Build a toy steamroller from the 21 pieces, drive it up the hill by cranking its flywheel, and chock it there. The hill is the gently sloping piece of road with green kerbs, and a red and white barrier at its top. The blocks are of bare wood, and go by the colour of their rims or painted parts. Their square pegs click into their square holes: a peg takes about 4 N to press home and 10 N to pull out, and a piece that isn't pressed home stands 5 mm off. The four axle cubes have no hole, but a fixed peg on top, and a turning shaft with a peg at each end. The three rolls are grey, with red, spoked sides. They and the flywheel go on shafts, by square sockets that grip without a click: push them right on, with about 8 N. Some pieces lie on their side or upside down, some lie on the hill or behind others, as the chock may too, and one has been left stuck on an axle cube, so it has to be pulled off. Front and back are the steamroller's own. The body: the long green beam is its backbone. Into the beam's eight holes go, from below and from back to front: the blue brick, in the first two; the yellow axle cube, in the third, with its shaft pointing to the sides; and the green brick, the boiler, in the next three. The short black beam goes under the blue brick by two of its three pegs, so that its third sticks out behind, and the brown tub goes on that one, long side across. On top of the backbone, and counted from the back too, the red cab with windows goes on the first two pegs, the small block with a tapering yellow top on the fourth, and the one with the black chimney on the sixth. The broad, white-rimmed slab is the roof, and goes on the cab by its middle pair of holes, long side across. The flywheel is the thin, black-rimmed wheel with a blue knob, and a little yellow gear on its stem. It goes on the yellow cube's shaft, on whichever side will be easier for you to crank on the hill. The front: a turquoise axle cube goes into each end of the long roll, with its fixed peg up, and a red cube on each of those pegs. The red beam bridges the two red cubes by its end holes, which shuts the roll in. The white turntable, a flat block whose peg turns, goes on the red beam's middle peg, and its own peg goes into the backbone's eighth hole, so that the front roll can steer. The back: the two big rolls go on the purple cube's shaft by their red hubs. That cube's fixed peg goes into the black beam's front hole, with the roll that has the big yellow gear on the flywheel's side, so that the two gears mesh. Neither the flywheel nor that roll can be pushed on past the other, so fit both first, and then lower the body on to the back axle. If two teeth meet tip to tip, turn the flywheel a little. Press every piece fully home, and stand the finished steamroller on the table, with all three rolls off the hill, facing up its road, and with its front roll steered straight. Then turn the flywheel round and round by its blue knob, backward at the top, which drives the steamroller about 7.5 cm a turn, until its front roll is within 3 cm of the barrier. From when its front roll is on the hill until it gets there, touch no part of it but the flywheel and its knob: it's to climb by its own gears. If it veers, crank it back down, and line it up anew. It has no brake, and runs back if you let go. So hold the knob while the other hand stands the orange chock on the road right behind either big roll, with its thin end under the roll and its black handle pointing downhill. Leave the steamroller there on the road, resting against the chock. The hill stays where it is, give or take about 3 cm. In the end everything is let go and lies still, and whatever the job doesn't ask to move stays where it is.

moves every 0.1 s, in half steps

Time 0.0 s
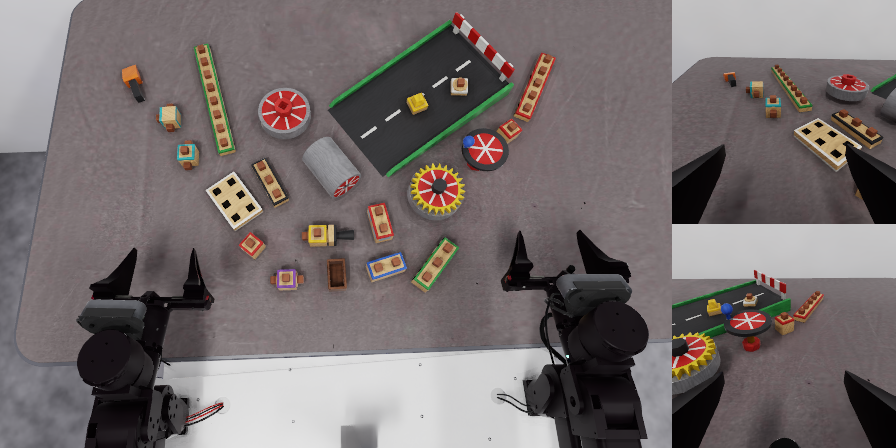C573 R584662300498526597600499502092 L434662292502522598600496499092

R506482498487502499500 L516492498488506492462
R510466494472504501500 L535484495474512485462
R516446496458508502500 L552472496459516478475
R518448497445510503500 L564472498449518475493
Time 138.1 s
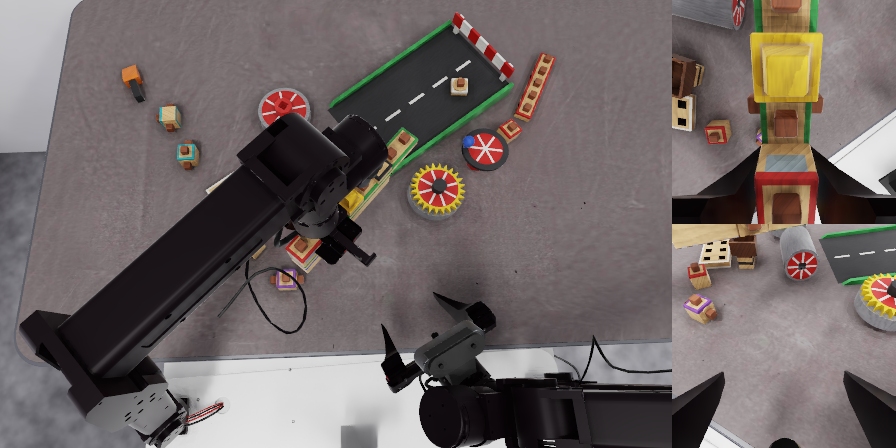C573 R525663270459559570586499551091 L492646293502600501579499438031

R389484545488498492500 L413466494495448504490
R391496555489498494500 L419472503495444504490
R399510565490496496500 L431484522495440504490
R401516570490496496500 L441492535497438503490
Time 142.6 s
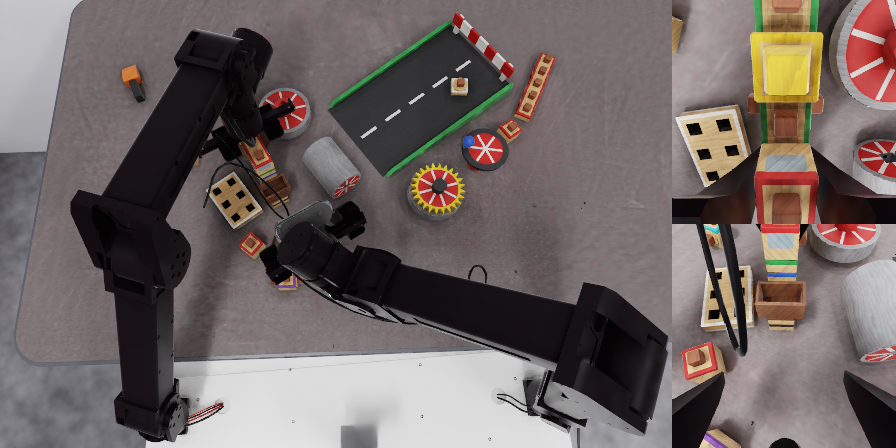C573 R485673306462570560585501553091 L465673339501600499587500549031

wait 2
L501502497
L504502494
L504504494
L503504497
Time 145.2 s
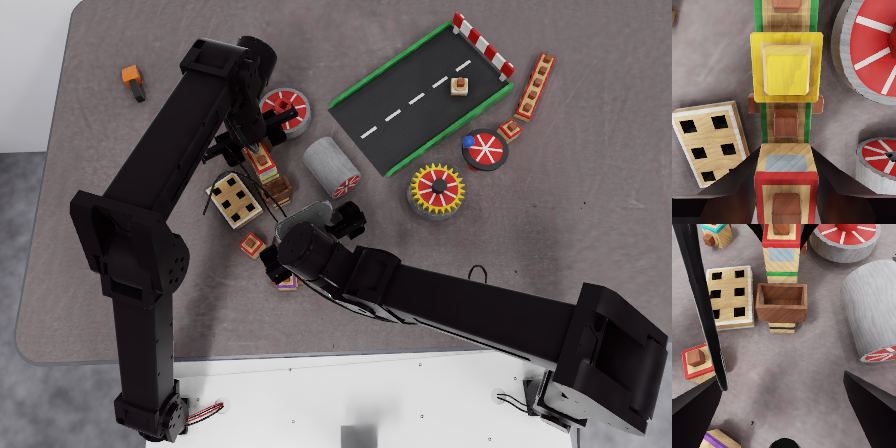C573 R485673306462570560585501553091 L466675338500600499587500549031

L497526497497500503490
L495530498495500504490
L494532496493500505490
L493534494493500505490
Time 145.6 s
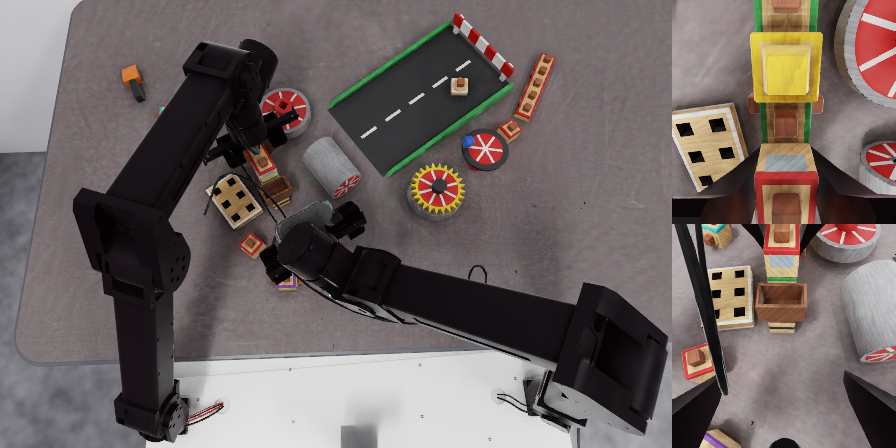C573 R485673306462570560585501553091 L466677338500600498587501549031

L495528493495500504490
L496528495495500504490
L497516497497500503490
L498504501501500502490
L498502501
L499498503503500501490
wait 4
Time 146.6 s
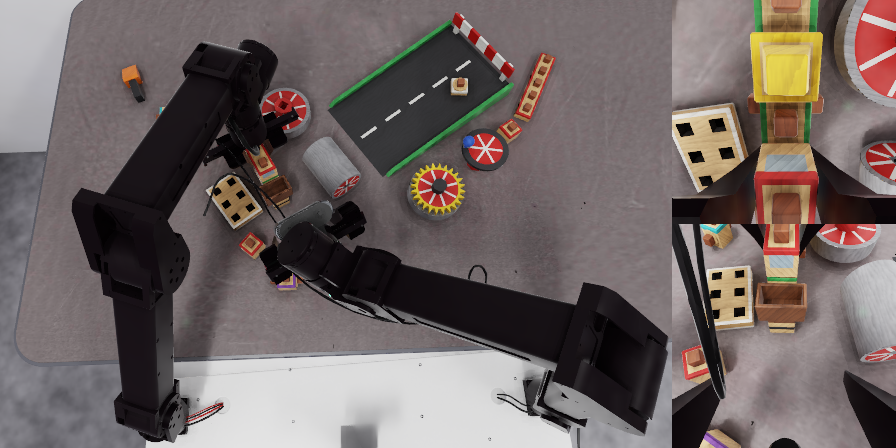C573 R485673306462570560585501553091 L466677338500600499587501549031

R516490513500502500500 L499478503
R534482525500504500500 L500456504
R555470540499508498500 L498430494
R566462545499508498500 L494422481
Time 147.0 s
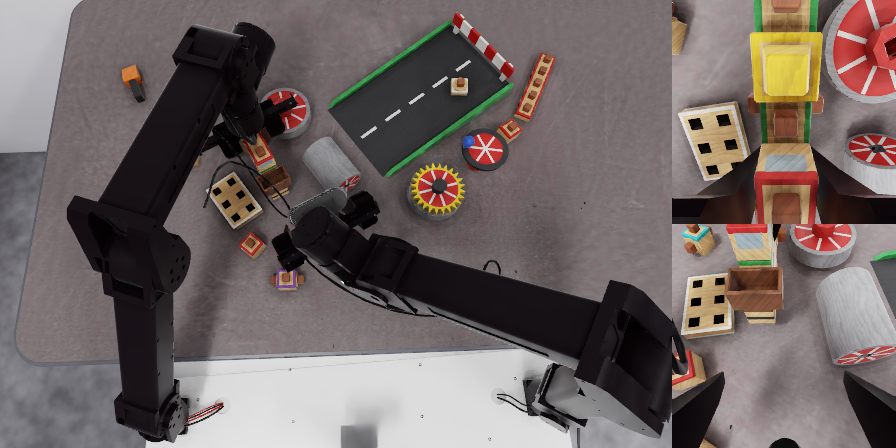C573 R491670311464570561587501550091 L466667339500600502587499549031

R573464542497508499500 L486426460494498502490
R573466537497506497500 L478430451494498502490
R576468532497506497500 L456444451494492500490
R577468529498506496500 L437458456494488500490
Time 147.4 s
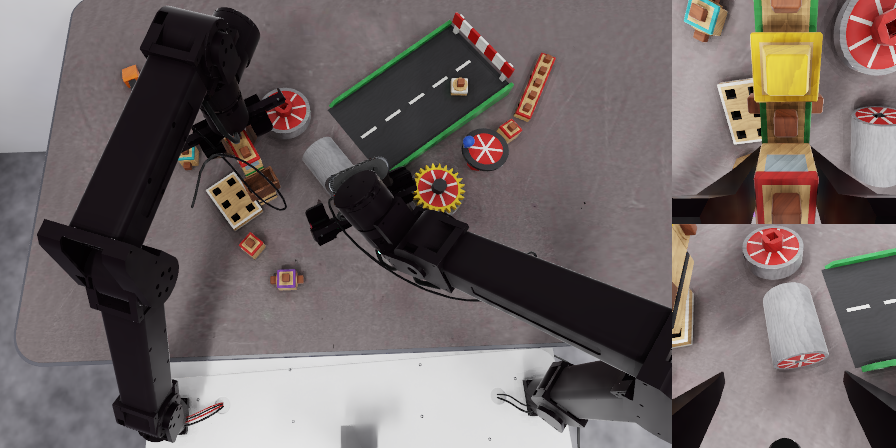C573 R505663319468572562590501545091 L461655331499600500586501551031

R580466526499506498500 L424474462495484498490
R580466522499506498500 L425480464495484498490
R580468517497508499500 L430484466496486495490
R581470513497508499500 L432488465496486495490
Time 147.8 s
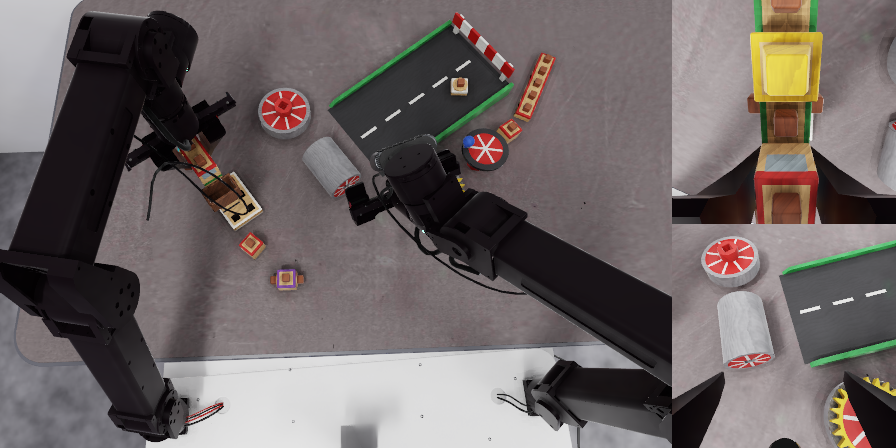C573 R521657324472572563592501539091 L445652325500600497580502560031

R583470507497508499500 L434492460496484495490
R584470505499506498500 L436492459496484495490
R584472500499506498500 L439494456498484494490
R585474496500506500500 L440496453498482494490
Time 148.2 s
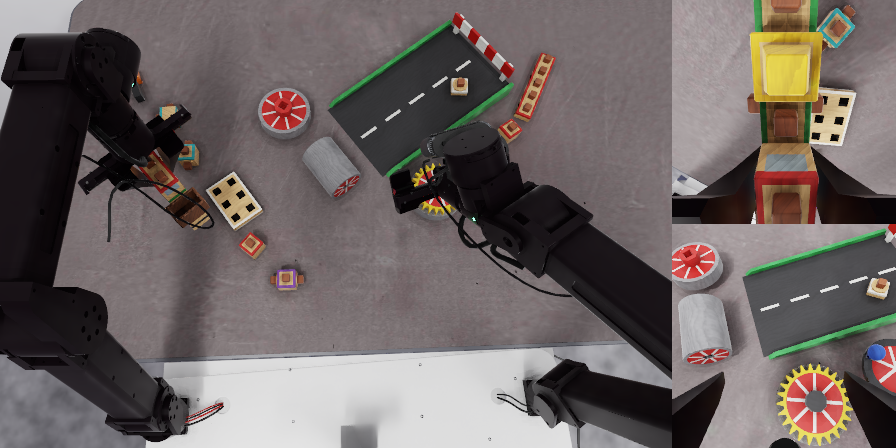C573 R537652325477573565594501533091 L432651317501600494572503569031

R584474488500508500500 L444498447497482493490
R582472484500508500500 L446500446497482493490
R580474480500508500500 L451502442497482493490
R581476476500508500500 L454504441498482494490
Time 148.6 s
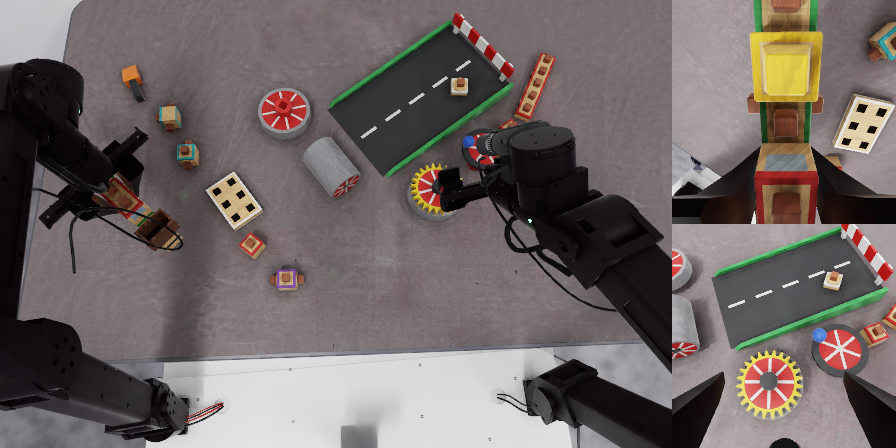C573 R553647323481572567596501527091 L421652307504600493563503578031

R573480473500506500500 L460508439500482494490
R566482471500506500500 L464510437499482492490
R548486474 L469516435499482492490
R534490478500502500500 L474522435499482492490
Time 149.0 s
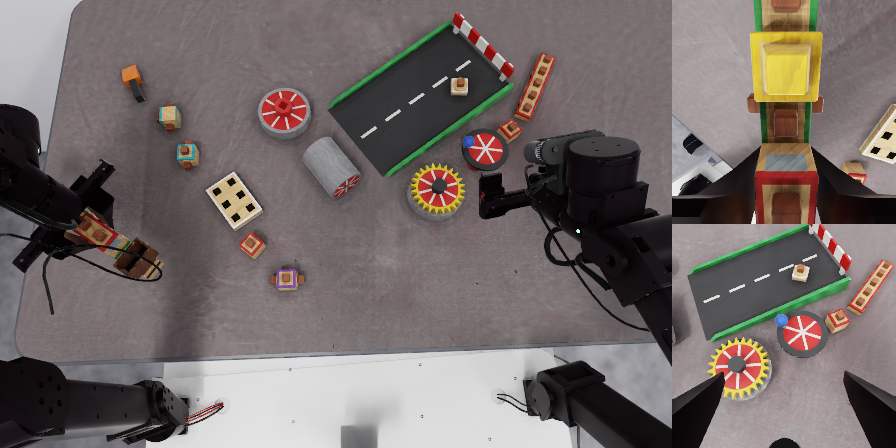C573 R565644319485572568598500522091 L412655294508599492553503585031

R516494487 L484542450500486494490
R506496493 L491558467502492495490
R500496496 L499566487503496497490
R500496496 L503564501
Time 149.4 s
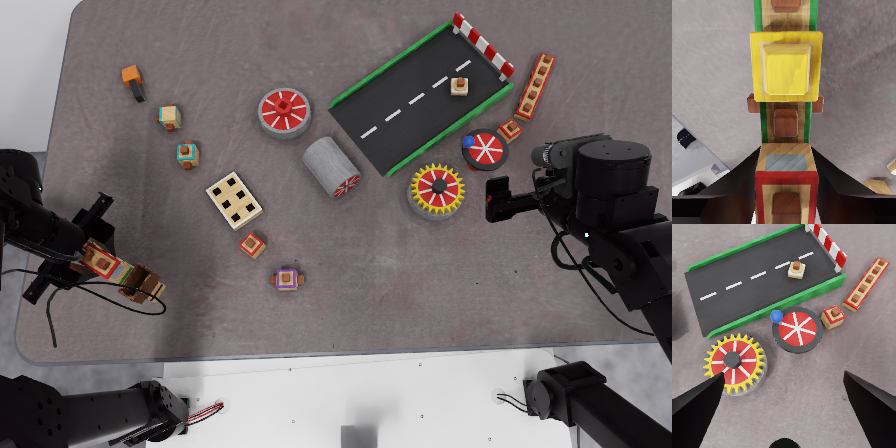C573 R567644318485572568598500521091 L410667288510599491548503588031

R498494496 L504552505
R499496498 L504540505
L505524502
L505518502
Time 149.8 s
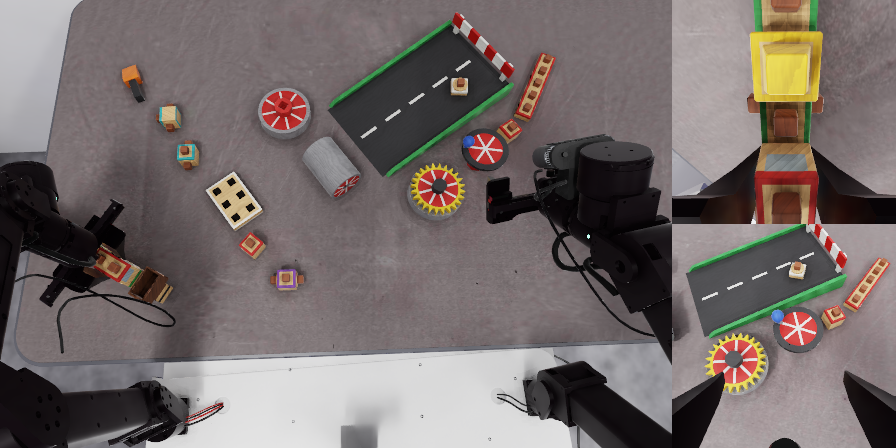C573 R567644317485572568598500522091 L410674288509599493548502588031

L504512500
L506510500
L506506500
L506504500
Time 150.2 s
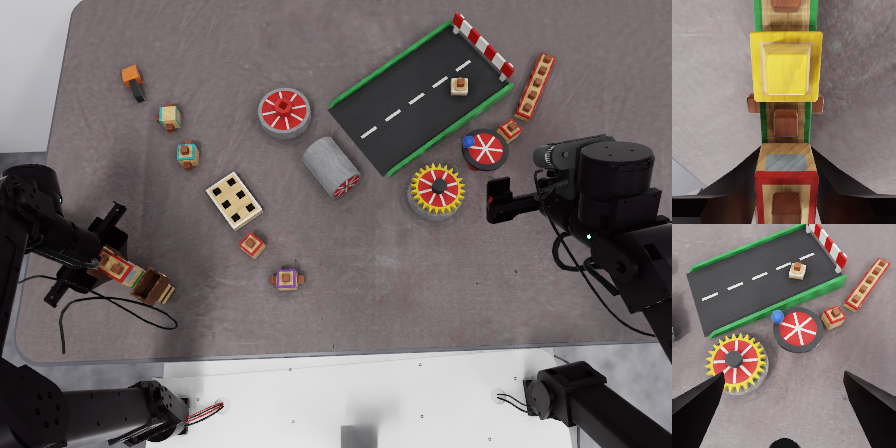C573 R567644317485572568598500522091 L410676288509599493548502588031

L506502500
L506500498
L506500498
L506500500
L506500500
L506500500
L506500498
L504500500
L504500500
L504500498
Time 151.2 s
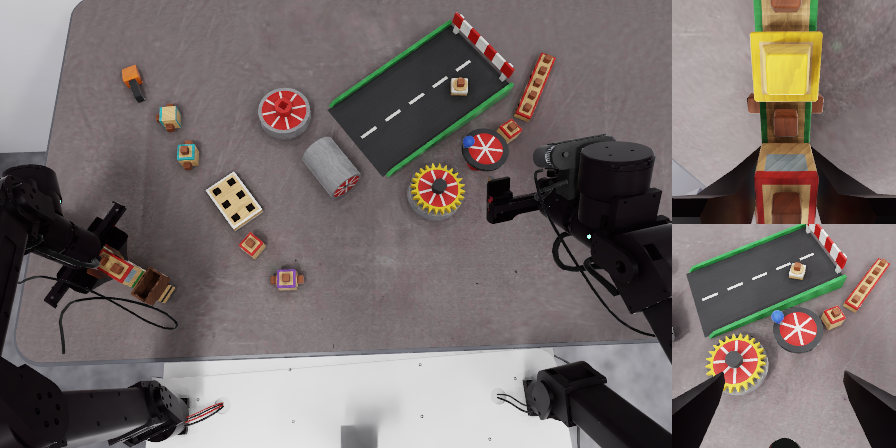C573 R567644317485572568598500522091 L410676288510599493547502588031

hold
hold
hold
hold
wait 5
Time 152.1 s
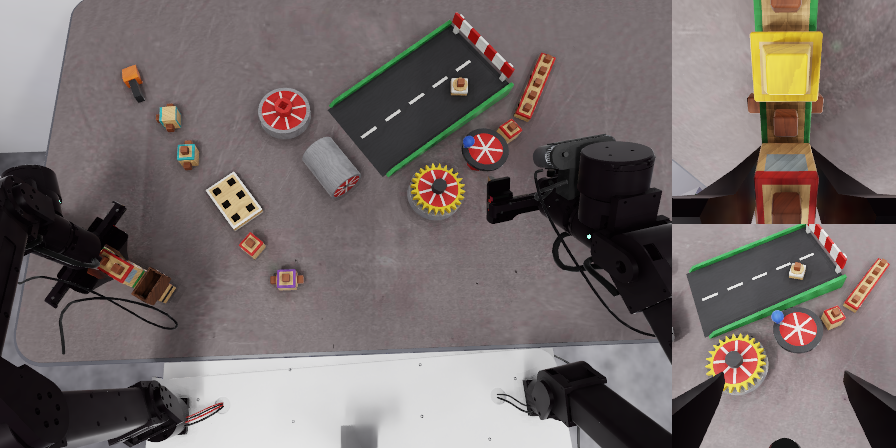C573 R567644317485572568598500522091 L410676288510599493547501588031

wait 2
L500500500500502500514
L500500500500502500514
L500500500500500500512
L492500501
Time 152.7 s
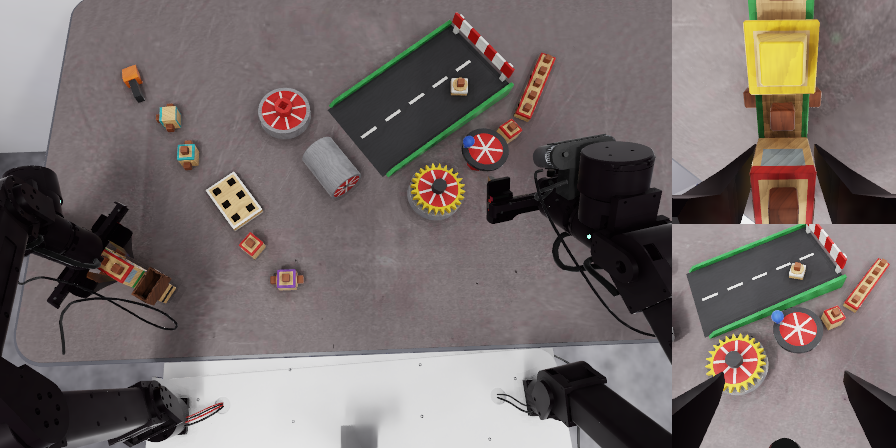C573 R567644317485572568598500522091 L412676288513599493548500588043

L492500501
L492500501
L494500500
hold
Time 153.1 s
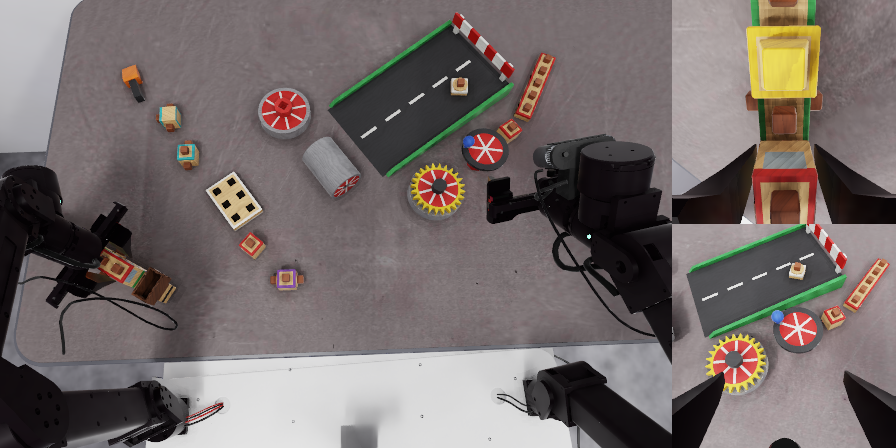C573 R567644317485572568598500522091 L411676288511599493548501588043

hold
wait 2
L497468503
L494438507
L499410509505512502521
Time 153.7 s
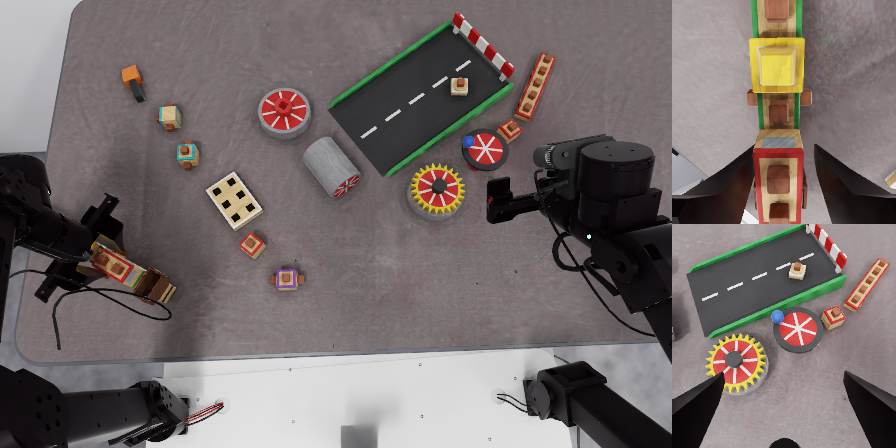C573 R567644317485572568598500522091 L410669290510599495548499588048

L509400507508524503521
L518402508511538506512
L523410508515544509500
L522424521517548510500
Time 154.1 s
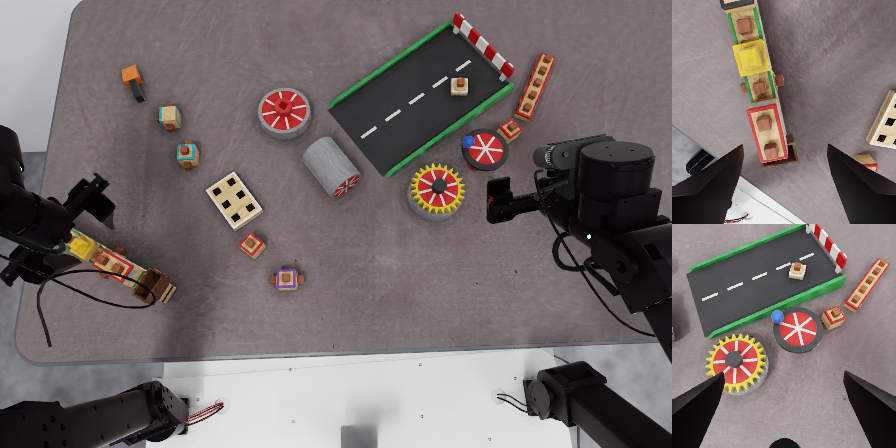C573 R567644317485572568598500522091 L412650293504600503566495575064

L517432536520550511500
L510456567518548512500
L505474587516544513500
L501496603515538511500
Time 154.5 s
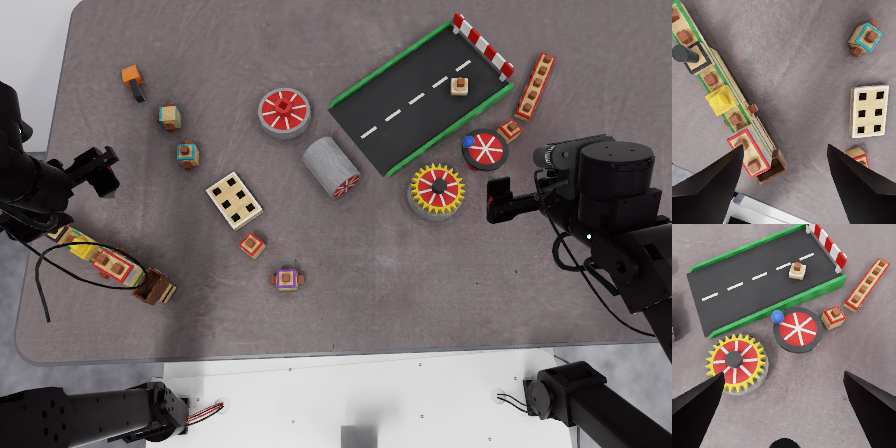C573 R567644317485572568598500522091 L414643305499599514585493553064

L498506611515534511500
L497520616515530509500
L498530617514528507500
L502538616514526507500
